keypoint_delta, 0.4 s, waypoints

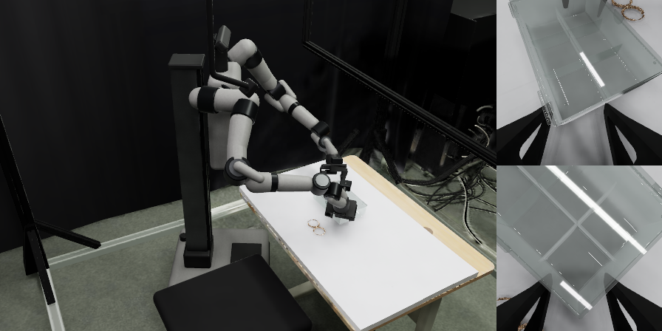R 347 1196 1406, 15 90 40, 95 -2 -31, 61. L 349 1198 1592, 0 65 -76, -100 0 0, 60. Base. Camera 1220, 0 56 83, 100 0 0

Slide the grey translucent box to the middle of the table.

R498502461507499499497500496 L512501460499501504490501498
